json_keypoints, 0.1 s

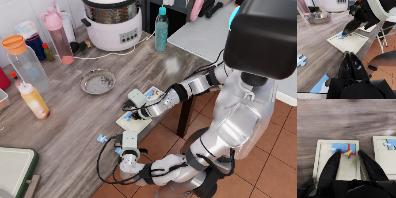R 350 38 18, 64 -16 -75, -24 -97 0, 39. L 303 137 12, 42 -83 -36, -90 -44 -1, 0. Camera 57 466 741, 30 -56 -78, -88 -47 0
{"right": {"points": [273.9, 57.8, 108.9, 357.6, 67.0, 18.4, 343.2, 9.5, 18.6]}, "left": {"points": [253.4, 237.0, 55.6, 294.2, 132.5, 12.0, 312.2, 141.3, 12.2]}}

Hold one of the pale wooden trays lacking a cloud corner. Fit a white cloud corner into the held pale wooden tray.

{"right": {"points": [273.5, 58.0, 112.4, 357.0, 66.5, 21.7, 342.2, 9.0, 22.1]}, "left": {"points": [251.5, 236.6, 54.7, 291.5, 132.5, 9.4, 309.5, 141.4, 9.3]}}
